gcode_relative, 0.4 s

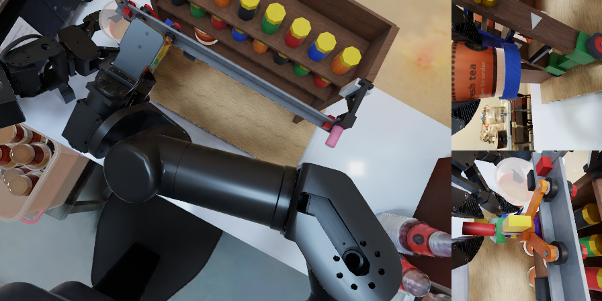R 430 161 245, 50 22 -84, -2 -97 -26, 23. L 522 246 189, 85 -30 -42, 32 95 -2, 66. Camera 303 -47 840, 12 -4 -99, 47 -88 9

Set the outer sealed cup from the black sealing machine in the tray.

T1 G91 G1 X0.0 Y0.0 Z0.0 A0.0 B0.0 C0.0 S22.1
T2 G91 G1 X-7.3 Y5.1 Z-1.3 A-0.4 B-0.1 C0.4 S81.2
